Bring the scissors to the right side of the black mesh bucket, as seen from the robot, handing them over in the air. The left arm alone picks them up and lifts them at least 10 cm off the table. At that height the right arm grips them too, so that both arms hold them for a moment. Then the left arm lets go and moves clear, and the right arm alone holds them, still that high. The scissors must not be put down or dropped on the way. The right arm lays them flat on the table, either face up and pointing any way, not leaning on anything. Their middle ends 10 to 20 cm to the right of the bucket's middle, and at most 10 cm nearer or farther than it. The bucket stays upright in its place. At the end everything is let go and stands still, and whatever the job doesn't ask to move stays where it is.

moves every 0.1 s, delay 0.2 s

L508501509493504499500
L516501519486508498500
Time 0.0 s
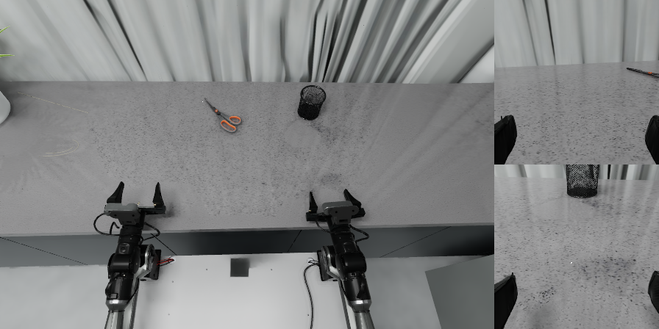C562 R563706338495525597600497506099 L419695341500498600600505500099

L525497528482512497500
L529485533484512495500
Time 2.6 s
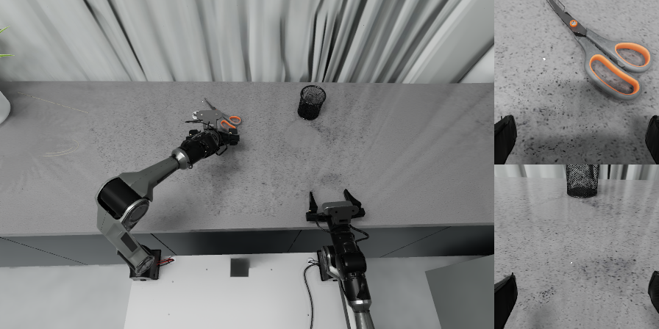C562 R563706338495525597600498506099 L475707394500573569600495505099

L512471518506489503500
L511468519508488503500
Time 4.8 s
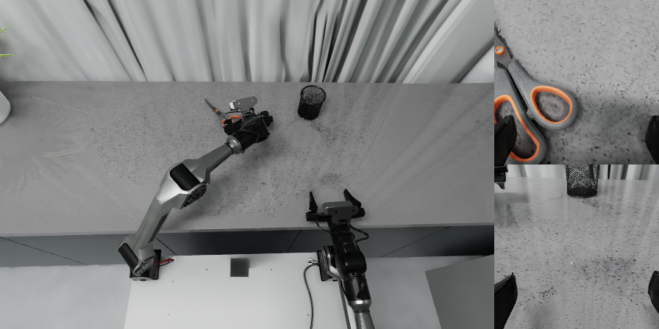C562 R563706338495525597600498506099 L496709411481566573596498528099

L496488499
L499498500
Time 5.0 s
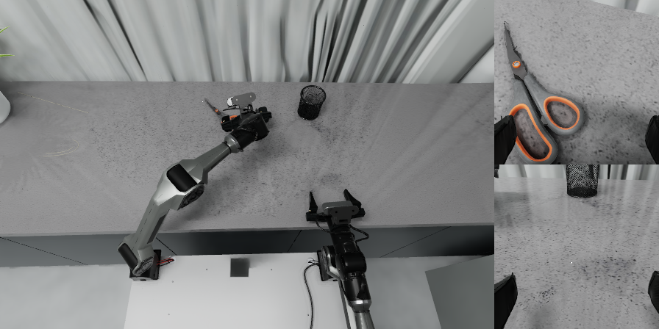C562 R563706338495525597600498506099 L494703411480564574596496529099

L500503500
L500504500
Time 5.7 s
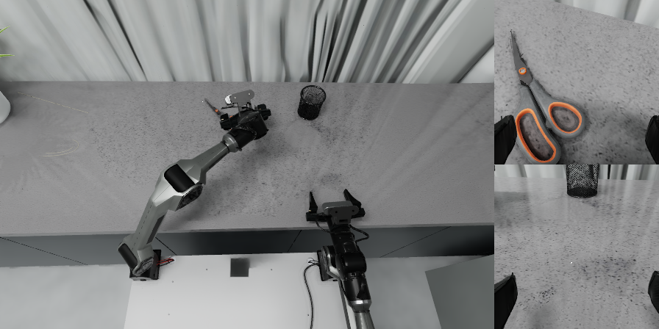C562 R563706338495525597600498506099 L494702411480563575596496529099

hold
hold
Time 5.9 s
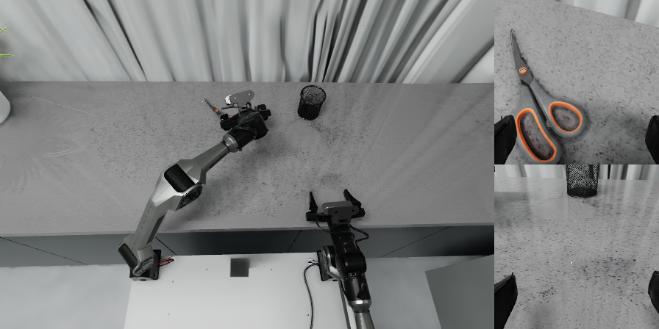C562 R563706338495525597600498506099 L494702411480563575595496529099

hold
hold
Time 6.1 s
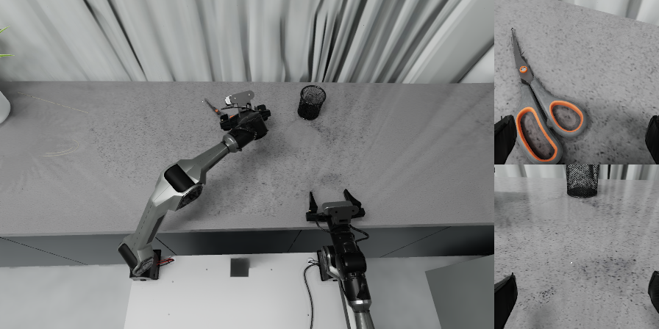C562 R563706338495525597600498506099 L494702411479563574595496529099

L492510504498498501500
L483519508497496503500
L484519508497496503500
L481521508497496503500
L482519508497496502500
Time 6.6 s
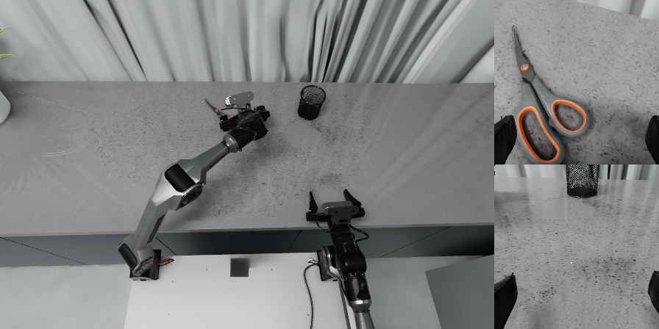C562 R563706338495525597600498506099 L491706411477564573595499531099

L483518507498496502500
L485516507498496501500
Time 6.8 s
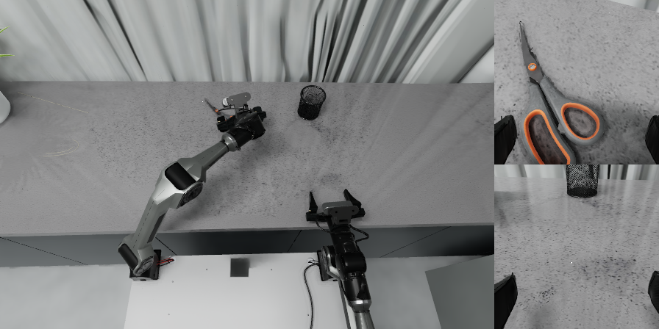C562 R563706338495525597600498506099 L488709413474565571594500533099

L489511505498497501500
L493510503
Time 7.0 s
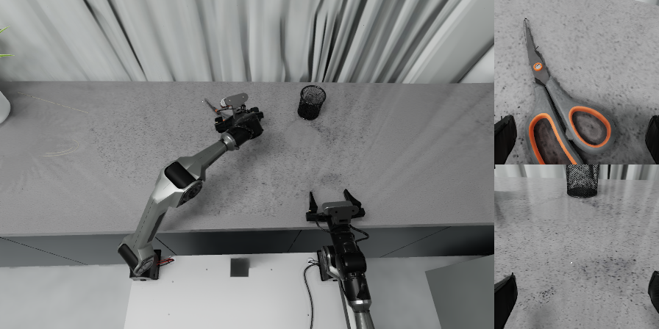C562 R563706338495525597600498506099 L486711413473566570594502535099

L496510502
L497510501
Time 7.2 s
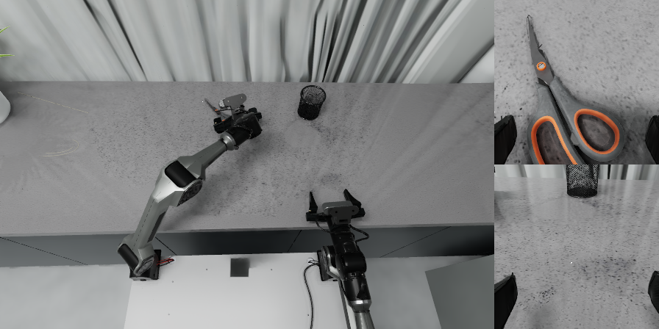C562 R563706338495525597600498506099 L485713414472566570593502536099

L497512501
L496512501
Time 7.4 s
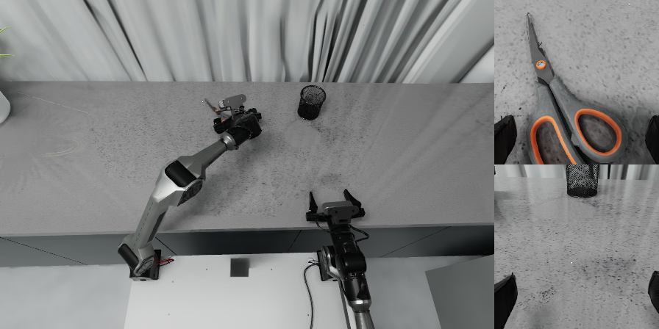C562 R563706338495525597600498506099 L485714414472566570593502536099

L496511501
L496509501
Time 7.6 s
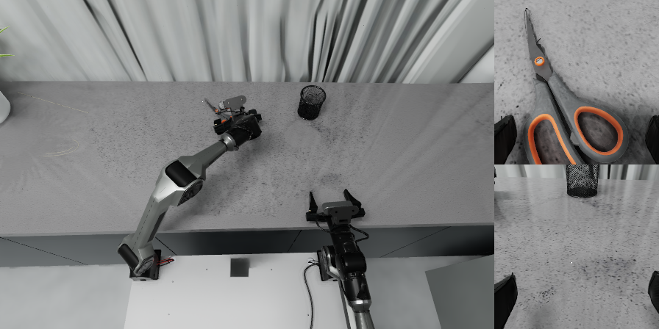C562 R563706338495525597600498506099 L485716414472566569593502536099

L496506501
L496503501
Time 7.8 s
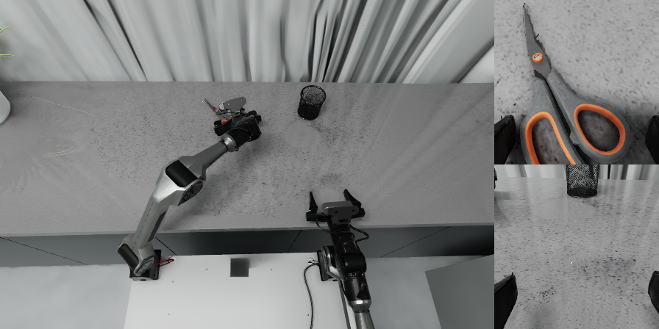C562 R563706338495525597600498506099 L485717414472566570593502536099

L496502501
L495502501
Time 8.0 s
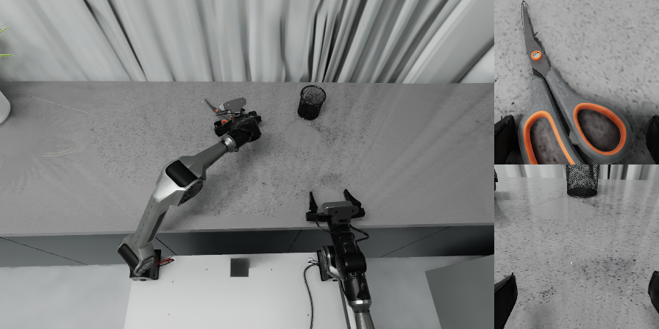C562 R563706338495525597600498506099 L486717414472566570593502536099

L496502500
L497501500
L498500500
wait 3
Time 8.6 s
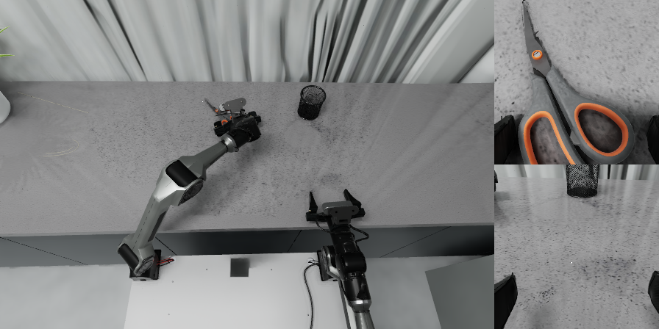C562 R563706338495525597600498506099 L485718414472566569593502536099

R500500500500500500460 L498500500500500500460
R500500500500500500460 L497501499500500500460
R500500500500500500474 L497501499500500500460
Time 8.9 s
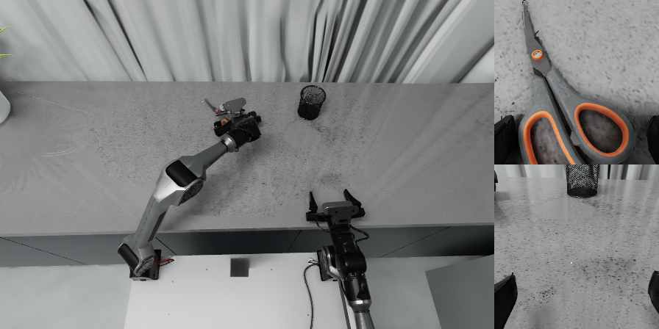C562 R563706338495525597600498506086 L485718414472566569593502536086

R500500500500500500493 L497501499500500500460
L498501499500500500460
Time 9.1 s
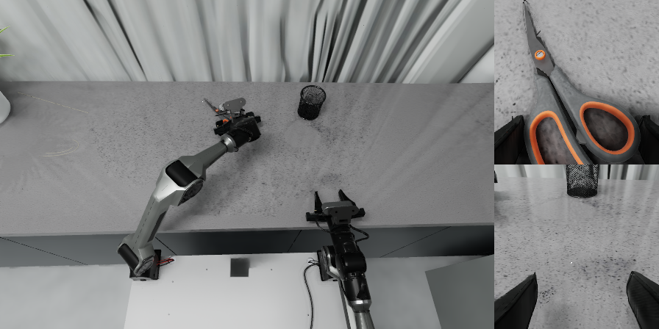C562 R563706338495525597600498506060 L485718414471566570593502536084

L498501499500500500460
L497492496499505500490
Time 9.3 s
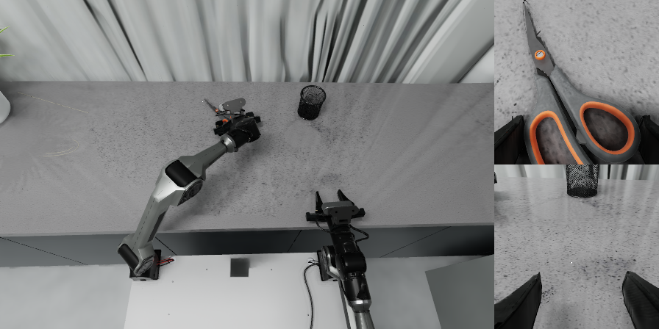C562 R563706338495525597600498506060 L485718414472566570593502536084

L497484493498509501490
L500477491497516503490
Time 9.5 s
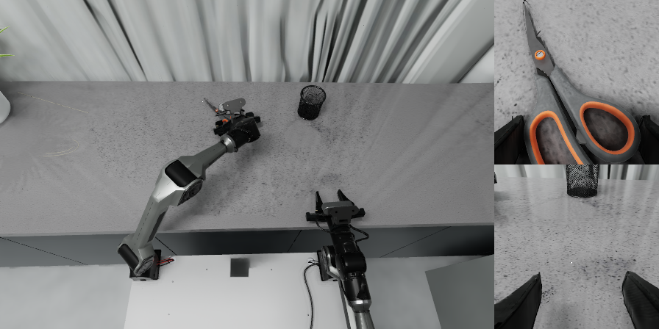C562 R563706338495525597600498506060 L484718414472566570594503535084

L504471490498522504490
L508469488499525504490
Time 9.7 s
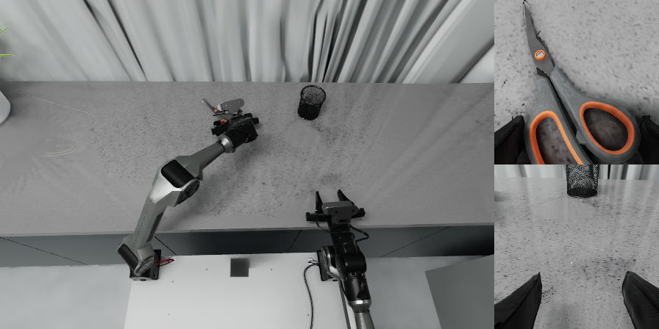C562 R563706338495525597600498506060 L483716412474567569595506529084

L510470487499526504490
L511473485499527503490
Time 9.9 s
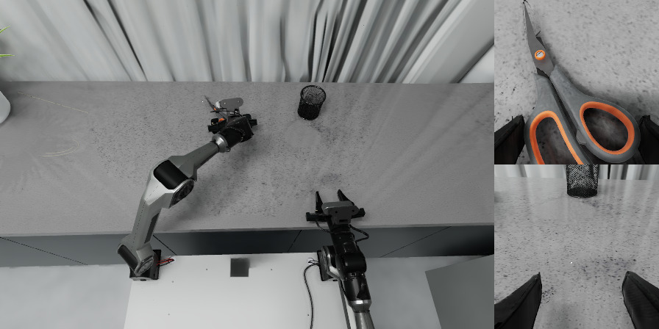C562 R563706338495525597600498506060 L482712411481568571598509517084

L511475483499527503490
L511477482499527502490
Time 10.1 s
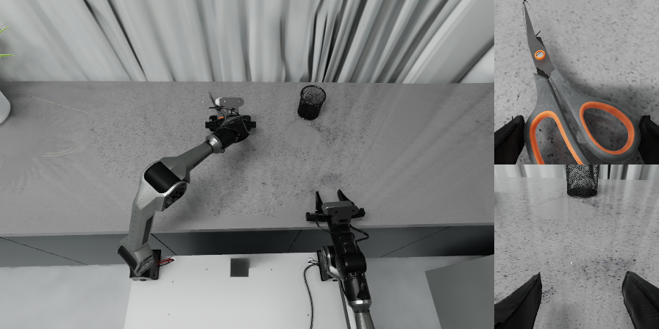C562 R563706338495525597600498506060 L483708408489569572599513503084

L511478481500527502490
L513479480501528502490
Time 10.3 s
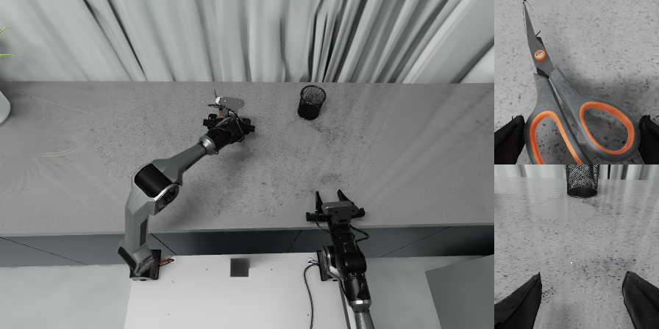C562 R563706338495525597600498506060 L483705405497570571598516489084

L514479479501528501490
R491491501499494494500 L515480479502528501490
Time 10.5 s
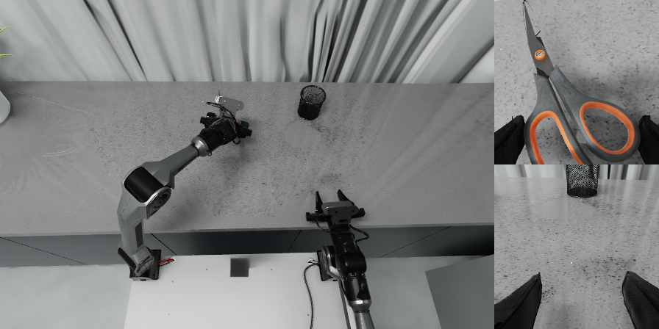C562 R563706338495525597600498506060 L482703401504571570595519475084

R482482502499487489500 L517480478503528500490
R475473504498482484500 L518480478504528500490
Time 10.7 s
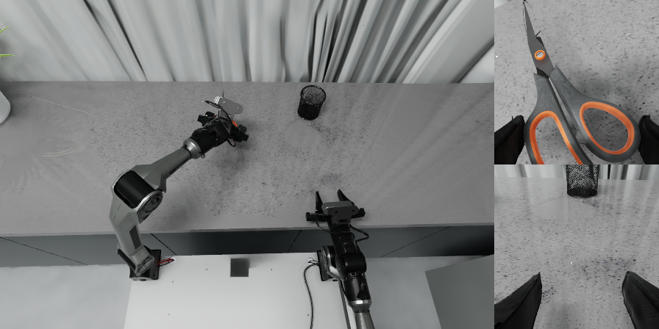C562 R563706338494525597600497507060 L482701398511572568590522462084

R473467506499481482500 L519480478504527499490
R473466507500481481500 L519480479505527499490
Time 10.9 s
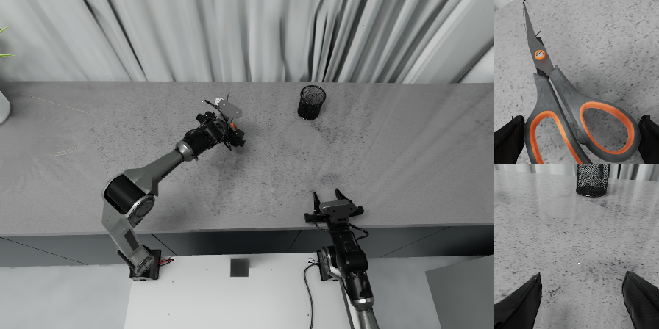C562 R559703338486528595598491517060 L482699393518573566582526449084

R473467507500481480500 L520480479505527498490
R473467507500481480500 L520480479506527497490
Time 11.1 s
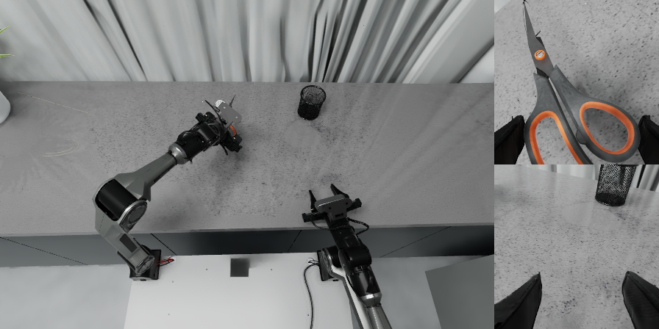C562 R554698339479530593595482527060 L482697389525574563573529438084

R473467507500480480500 L521479480506526497490
R474467507501480481500 L521479480507525496490
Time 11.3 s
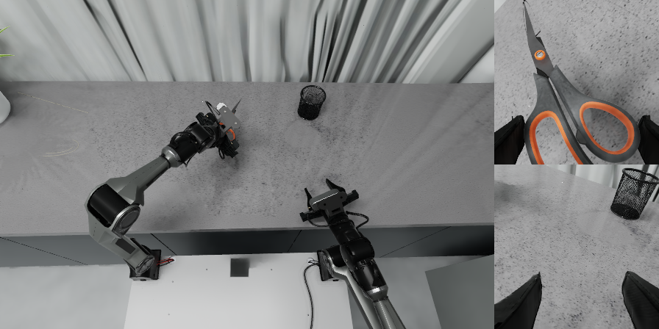C562 R549693340472533590589474538060 L483695385532574559561532427084

R473468506501481481500 L521479481507525496490
R483477505500485487500 L519483488505517494490
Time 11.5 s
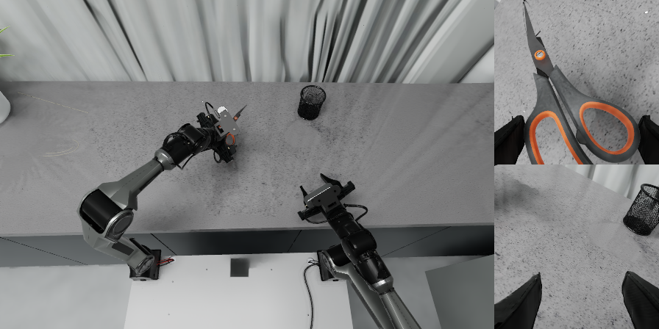C562 R545688340466537586581465547060 L483693381538574555549535420084

R482477504500484489500 L519484488504516494490
R480475504499482488500 L519484486504517494490
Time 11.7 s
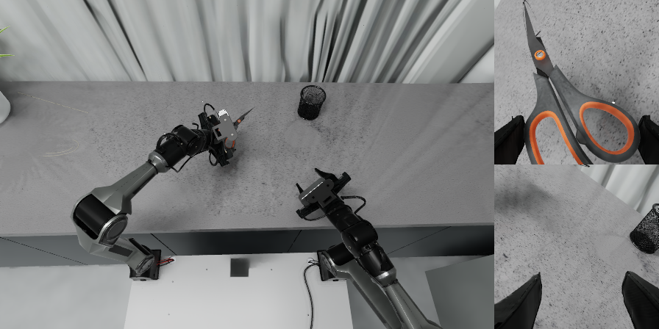C562 R541684341462540583572457554060 L484691377544574552537538415084

R474469504500478486500 L519482481504521495490
R471466502500476486500 L520480480505523495490
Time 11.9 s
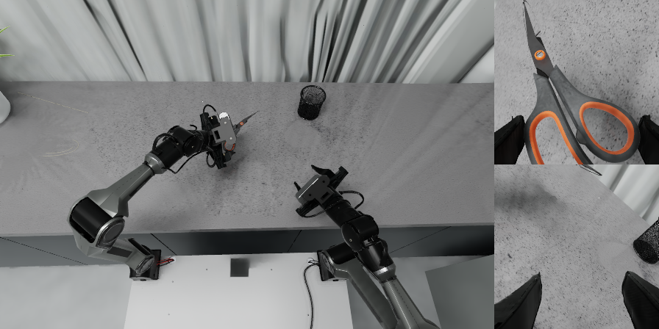C562 R539681342459544580566454560060 L484690375547574548528539412084

R470467501499476487500 L520480480504524494490
R471469500499476487500 L520480480504524493490
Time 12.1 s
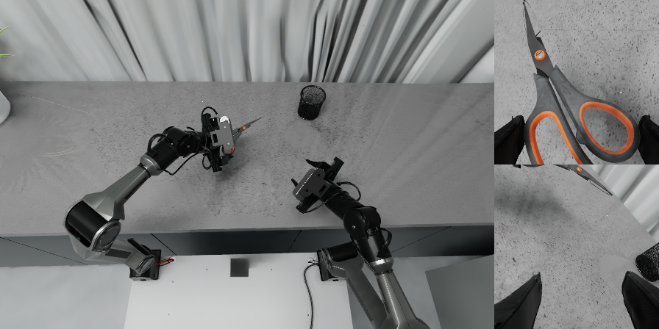C562 R535675343453547575553447566060 L485687371552574543514542410084

R467473501498475489500 L521480479504524492490
R465476502497475489500 L521478480503523491490
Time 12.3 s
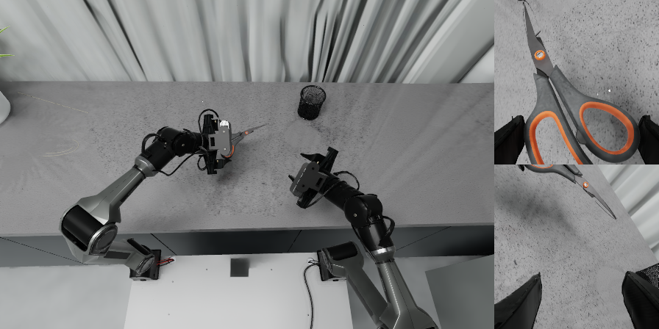C562 R532670344449551569541444572060 L485686366556574536500544410084

R473484500497482494500 L520482488501515490490
R474487499497483495500 L520482489501513490490
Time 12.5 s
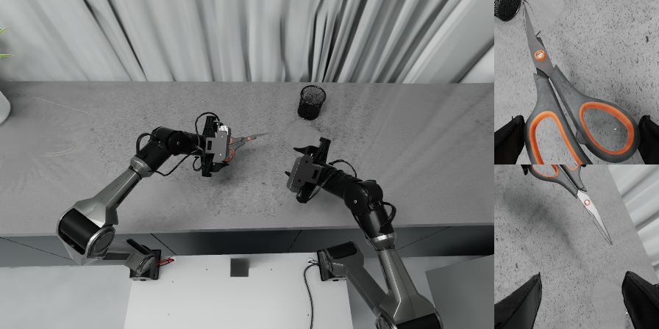C562 R527666346444556562527442577060 L485684363560574530486546413084

R476491499497484495500 L521480491500512489490
R475489498497483495500 L521479490500513489490
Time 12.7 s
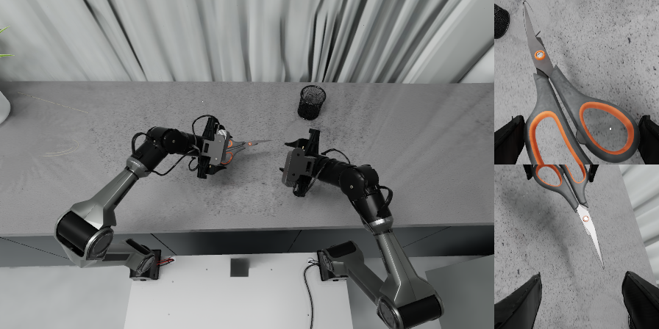C562 R524666348442559556519443580060 L485683360562574526478547415084

R481492496497487497500 L521481494499508488490
R484494494498489498500 L521483495498507488490
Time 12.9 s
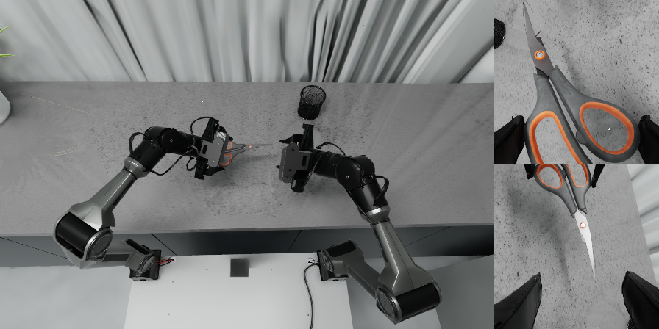C562 R520664349440562551510443582060 L485682358563574521471549418084

R485495493498489498500 L521483496498506487490
R485494493498489498500 L522483495497506487490
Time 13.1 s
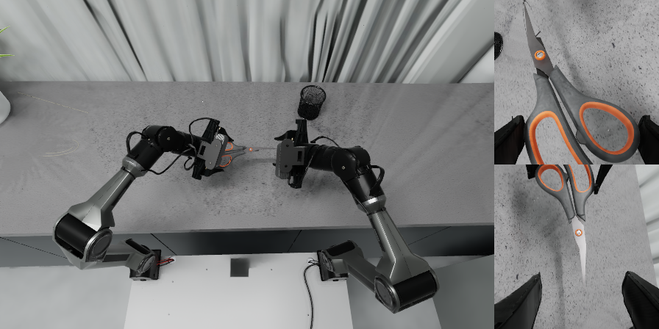C562 R518664350440564547505444583060 L485681357564574519467550420084

R486494492498490499500 L522483496497506487490
R487494491498491499500 L522483496497505488490
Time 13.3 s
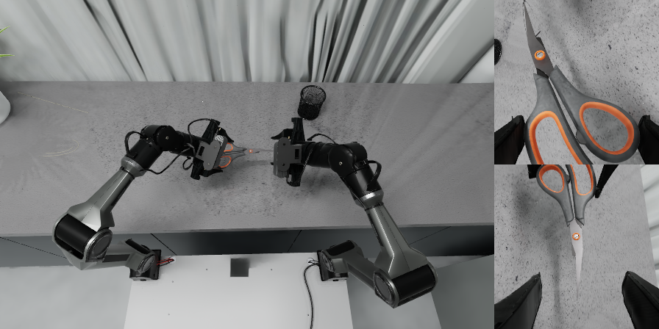C562 R516664351439566544500444583060 L485680356565574517464550422084

R488494491498491499500 L522483496497505488490
R488493491498491499500 L522483496496504488490
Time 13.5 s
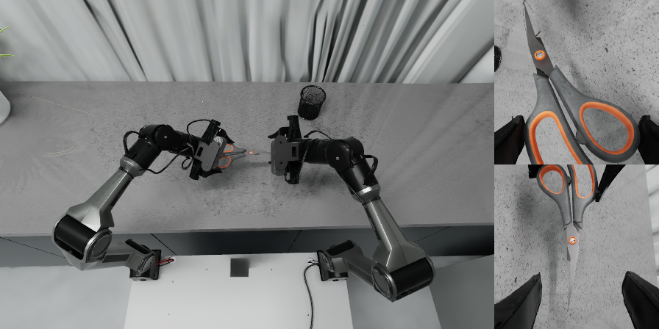C562 R514664352438567542497445583060 L485680355566574515461551424084

R491494490498492499500 L522484497496503487490
R493494489498494500500 L522485499495502487490
